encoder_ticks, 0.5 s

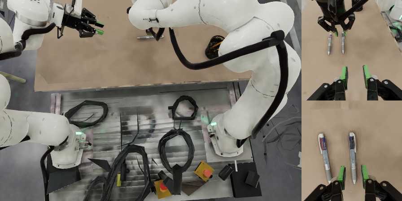R joints 33 17 7 -107 -10 119 136, 481 -53 67, 0 -14 -99, -100 0 0, 29. L joints -9 -10 2 -140 -64 114 123, 434 172 166, -4 -83 -56, -100 4 0, 29. Camera -153 -11 971, 28 -2 -96, -7 -100 0
2421,2245,2122,827,1933,3402,3596,29,1949,1929,2075,450,1316,3349,3451,29

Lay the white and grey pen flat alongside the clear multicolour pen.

done
